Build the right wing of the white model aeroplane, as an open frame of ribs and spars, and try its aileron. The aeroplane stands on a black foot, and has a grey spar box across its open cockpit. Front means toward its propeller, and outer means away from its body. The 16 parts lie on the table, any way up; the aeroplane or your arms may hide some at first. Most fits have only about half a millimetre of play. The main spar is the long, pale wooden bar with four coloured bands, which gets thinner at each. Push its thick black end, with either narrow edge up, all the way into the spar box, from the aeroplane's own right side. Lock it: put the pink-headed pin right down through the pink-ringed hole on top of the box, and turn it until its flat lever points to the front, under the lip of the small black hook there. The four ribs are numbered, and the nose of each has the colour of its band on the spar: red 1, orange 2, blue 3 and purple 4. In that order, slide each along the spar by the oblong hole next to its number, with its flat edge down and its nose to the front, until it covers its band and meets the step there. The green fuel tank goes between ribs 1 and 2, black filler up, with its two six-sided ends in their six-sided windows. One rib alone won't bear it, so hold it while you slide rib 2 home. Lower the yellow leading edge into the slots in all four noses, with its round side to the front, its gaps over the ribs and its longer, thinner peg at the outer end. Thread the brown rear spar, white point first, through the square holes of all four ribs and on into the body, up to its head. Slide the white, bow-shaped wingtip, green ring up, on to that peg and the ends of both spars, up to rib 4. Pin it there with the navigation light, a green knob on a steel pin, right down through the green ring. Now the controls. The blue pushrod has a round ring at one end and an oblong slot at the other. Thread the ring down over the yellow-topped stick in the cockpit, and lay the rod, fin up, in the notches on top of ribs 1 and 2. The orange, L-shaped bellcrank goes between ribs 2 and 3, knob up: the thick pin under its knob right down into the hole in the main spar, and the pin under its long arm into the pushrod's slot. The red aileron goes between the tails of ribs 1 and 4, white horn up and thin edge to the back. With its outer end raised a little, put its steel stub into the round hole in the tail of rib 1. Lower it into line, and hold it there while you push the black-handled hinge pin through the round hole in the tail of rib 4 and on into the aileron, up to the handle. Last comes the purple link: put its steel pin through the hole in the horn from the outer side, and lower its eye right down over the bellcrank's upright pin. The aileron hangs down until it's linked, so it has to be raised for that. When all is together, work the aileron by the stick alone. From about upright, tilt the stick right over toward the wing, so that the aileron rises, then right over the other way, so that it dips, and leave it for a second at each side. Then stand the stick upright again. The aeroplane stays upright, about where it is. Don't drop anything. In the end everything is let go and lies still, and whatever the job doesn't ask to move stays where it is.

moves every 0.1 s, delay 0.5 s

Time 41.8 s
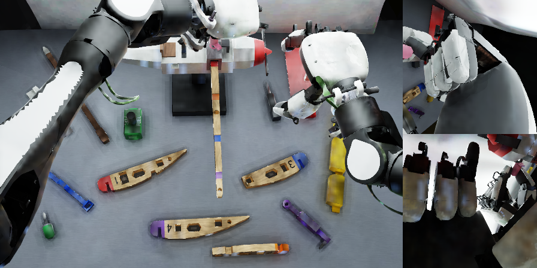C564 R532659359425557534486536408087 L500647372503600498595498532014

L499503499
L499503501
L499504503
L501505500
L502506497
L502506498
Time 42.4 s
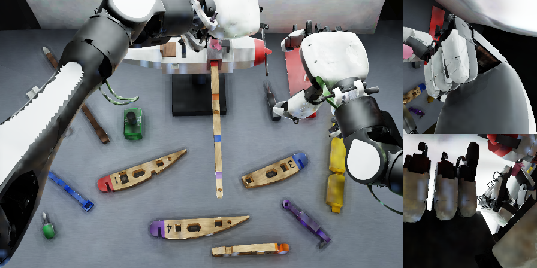C564 R532659359425557534486536408087 L500647372503600498595498532014

L499507501
L499507501
L501507500
L503507499
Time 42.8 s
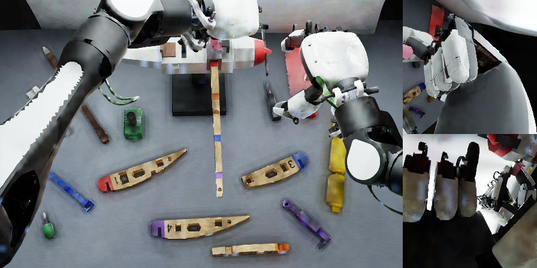C564 R532659359425557534486536408087 L500647372504600498595497532014

L503507499
L503507499
L503506499
L503506498
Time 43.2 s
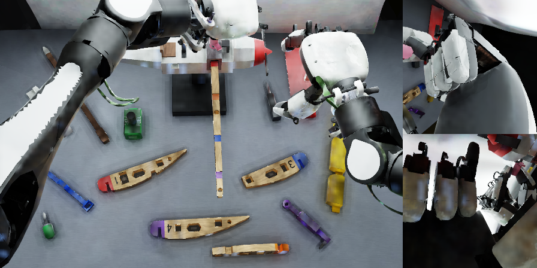C564 R532659359425557534486536408087 L500647372504600498595496532013

L503507498
L502507499
L500506500
L501507500
L501507499
L502506499
L502501499501499501491
L501496500
L499497501
L499498501
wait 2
L500502500
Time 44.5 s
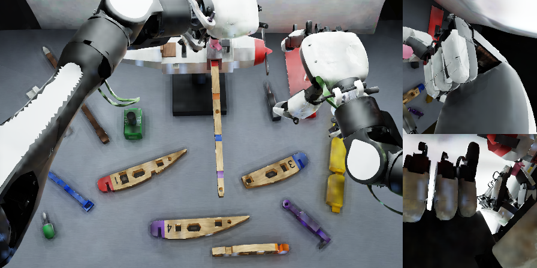C564 R532659359425557534486536408088 L500647372504600498594497533013

L501503500
L499503500
L497503500
L499504500
L501505501
L501506501
L501508500
L502507499
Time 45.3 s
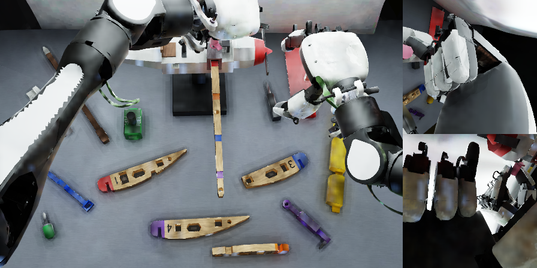C564 R532659359425557534486536408088 L500647372504600499594497533013

L502507499
L502507499
L503507498
L503507499
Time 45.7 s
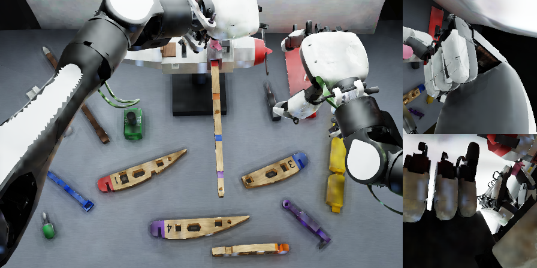C564 R532659359425557534486536408088 L500647373505600499594496533013

L502507499
L503507498
L502507499
L501507499
L502507499
L502507499
L502507499
L503507498
L503502499501499501491
L502496500
L500497501
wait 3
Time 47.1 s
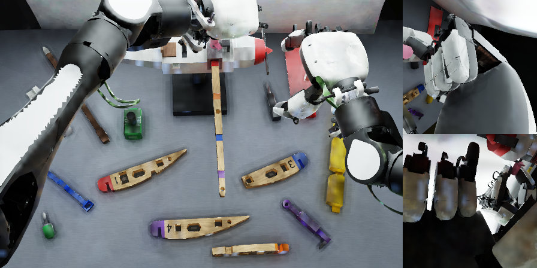C564 R532659359425557534486536408088 L500647373505600499594496533013

L499500500500499500518
L499501499500499500518
L499501500500500500513
L500501499500501499508
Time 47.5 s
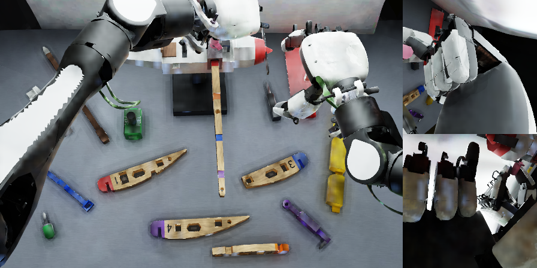C564 R532659359425557534486536408088 L500647373504600499594497534013

L500500500500500500506
L500501499499500500505
hold
hold
hold
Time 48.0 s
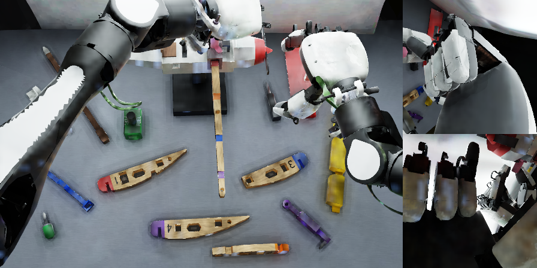C564 R532659359425557534486536408088 L501647373504600500594496534019

hold
L500501500503505501500
L499502501506509502500
L500504499506511502500
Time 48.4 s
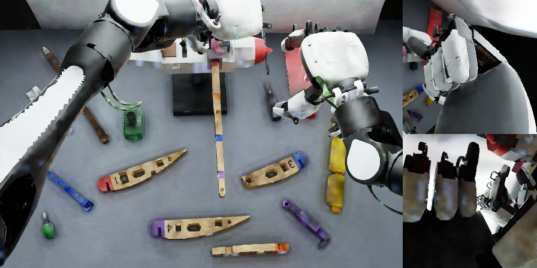C564 R532659359425557534486536408088 L501647372504600500594496534021

L502505497506512502500
L502504497506512502500
L501504498506511502500
L501504499507511502500
L502505499507512502500
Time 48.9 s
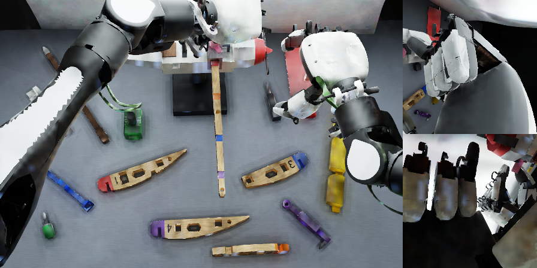C564 R532659359425557534486536408088 L501647373502600507597497525021

L502504498503507501500
L502503498
L503500499
L502500499
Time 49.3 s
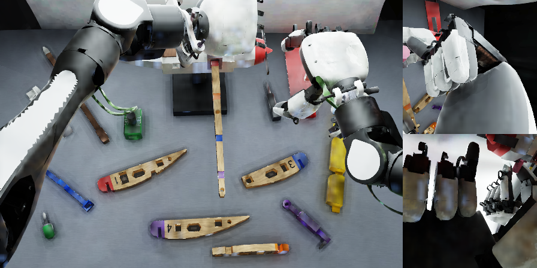C564 R532659359425557534486536408088 L500648373500599517600498508021

hold
hold
L501500500500500500477
L501499500500500500477
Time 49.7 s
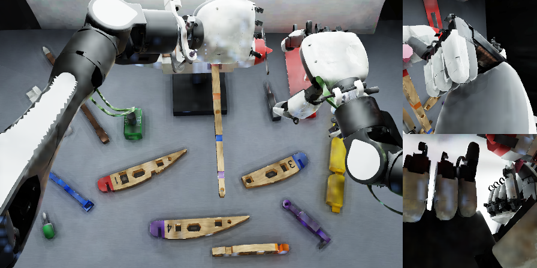C564 R532659359425557534486536408088 L500649373500598522600500500021

L502499500500500500488
L501500500500500500490
L501500500500500500490
L501500499500500500490
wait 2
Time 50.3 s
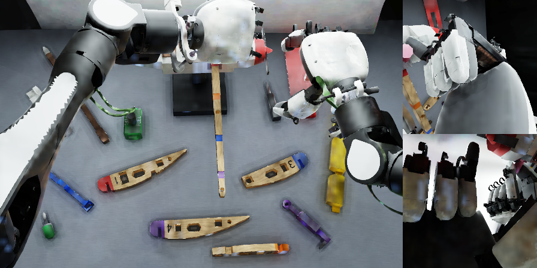C564 R532659359425557534486536408088 L501649372500598521600500501014

hold
L499501500500497499490
L498502500499493498490
L498501500499492498490
L498501500499492498490
L498501500500488499490
L498501500500485500490
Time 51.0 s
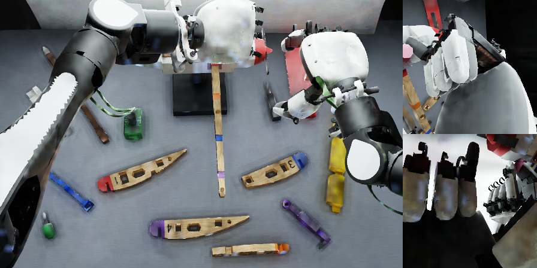C564 R532659359425557534486536408088 L501649373500598521600500502014

L499500500501484500490
L499500500501484500490
L501500500501484500490
L503499500501484500490
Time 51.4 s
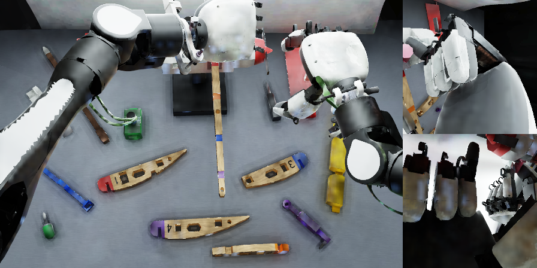C564 R532659359425557534486536408088 L500649373501598520599497513014

L504499500501485501490
L505499500502486501490
L504499501504494503490
L504499501504499503490
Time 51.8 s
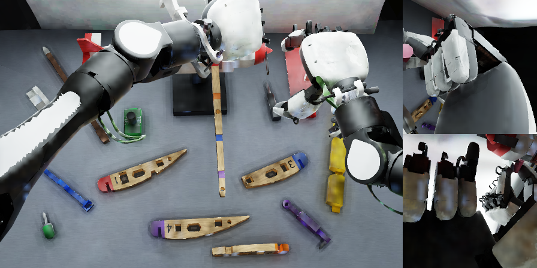C564 R532659359425557534486536408088 L500649373498598519595496531014

L504500500503501503490
L504500500
L504500500
L504500500
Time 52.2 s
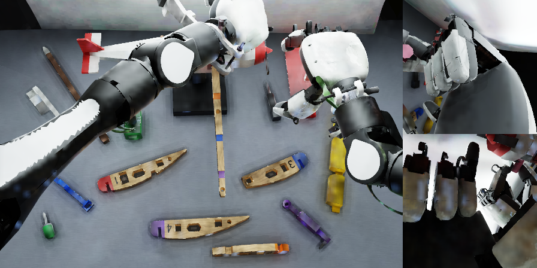C564 R532659359425557534486536408088 L500649372495599516584496554014

L504500499
L504500499
L503500500
L503500500
